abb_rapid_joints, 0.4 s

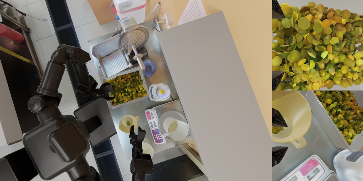R joints 85 -100 -65 -132 -90 44 -6, 316 -189 216, 19 42 -89, 70 -69 -18, 42. L joints 82 139 20 -136 112 -28 53, 283 168 112, 38 -8 -92, -20 -98 0, 103. Camera 438 12 1362, 2 5 -100, 87 -49 0
T_ROB_R: MoveAbsJ [84.6,-99.7,-65.4,-132.4,-90.2,43.8,-6.2], vmax, fine, tool0;
T_ROB_R: g_MoveTo 41.7;
T_ROB_L: MoveAbsJ [81.5,138.6,19.6,-135.6,112.3,-27.7,53.1], vmax, fine, tool0;
T_ROB_L: g_MoveTo 102.8;

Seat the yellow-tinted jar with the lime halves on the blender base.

T_ROB_R: MoveAbsJ [89.8,-106.5,-62.7,-127.0,-87.6,37.7,-8.0], vmax, fine, tool0;
T_ROB_R: g_MoveTo 42.5;
T_ROB_L: MoveAbsJ [88.2,137.3,17.1,-136.3,103.7,-31.6,57.3], vmax, fine, tool0;
T_ROB_L: g_MoveTo 103.0;
